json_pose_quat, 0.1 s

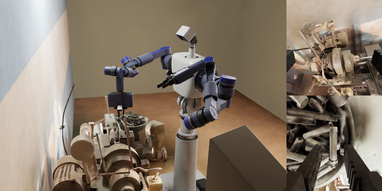R 506 54 245, -1 0 -100, 91 -41 -1, 22. L 384 399 533, 92 0 -38, -12 -95 -29, 82. Camera 947 1680 990, -32 -88 -34, -94 34 0
{"right": {"position": [0.506, 0.054, 0.245], "rotation": [0.003, -0.839, -0.543, 0.004], "gripper": 0.022}, "left": {"position": [0.384, 0.399, 0.533], "rotation": [0.088, -0.821, 0.130, -0.549], "gripper": 0.082}}

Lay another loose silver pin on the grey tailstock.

{"right": {"position": [0.506, 0.054, 0.234], "rotation": [0.003, -0.838, -0.545, 0.004]}, "left": {"rotation": [0.087, -0.821, 0.130, -0.549]}}
